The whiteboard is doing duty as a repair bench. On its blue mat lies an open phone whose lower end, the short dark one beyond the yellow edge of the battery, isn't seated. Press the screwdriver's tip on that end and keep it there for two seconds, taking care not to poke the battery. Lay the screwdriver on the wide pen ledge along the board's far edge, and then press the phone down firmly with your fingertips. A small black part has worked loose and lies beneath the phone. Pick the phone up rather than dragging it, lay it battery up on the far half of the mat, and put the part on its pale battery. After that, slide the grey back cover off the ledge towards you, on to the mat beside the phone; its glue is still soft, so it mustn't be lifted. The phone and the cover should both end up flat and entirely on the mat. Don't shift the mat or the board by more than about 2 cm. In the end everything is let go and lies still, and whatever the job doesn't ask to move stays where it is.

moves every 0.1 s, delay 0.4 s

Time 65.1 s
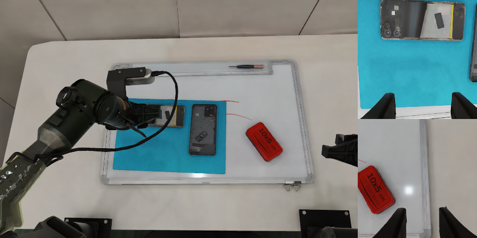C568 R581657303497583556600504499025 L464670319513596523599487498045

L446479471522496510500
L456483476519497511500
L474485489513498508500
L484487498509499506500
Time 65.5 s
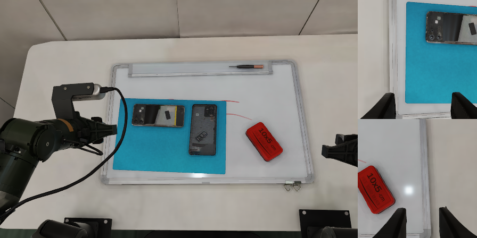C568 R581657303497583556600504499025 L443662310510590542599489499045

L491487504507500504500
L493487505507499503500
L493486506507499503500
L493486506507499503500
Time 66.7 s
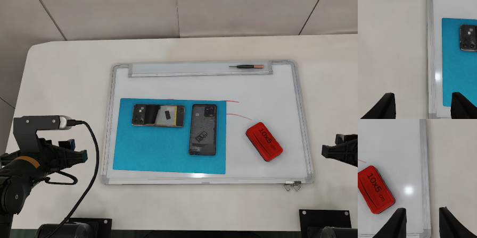C568 R581657303497583556600504499025 L429657302500581559600499501045

hold
hold
hold
hold
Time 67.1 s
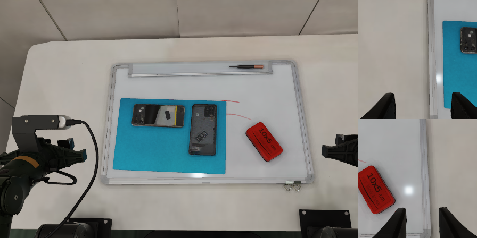C568 R581657303497583556600504499025 L429656302500580560600499501045

hold
hold
hold
hold
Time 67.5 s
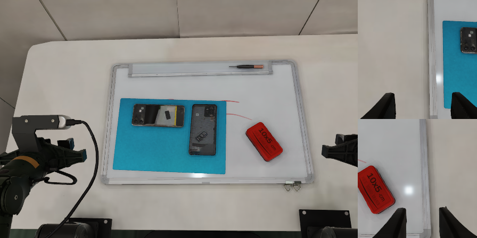C568 R581657303497583556600504499025 L429656302500580560600499501045

hold
hold
hold
hold
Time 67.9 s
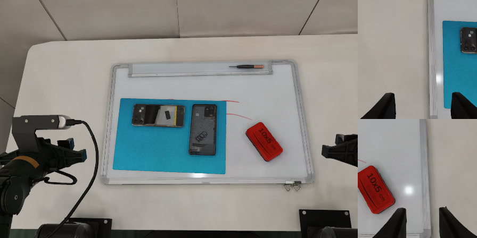C568 R581657303497583556600504499025 L429656302500580560600499501045

done
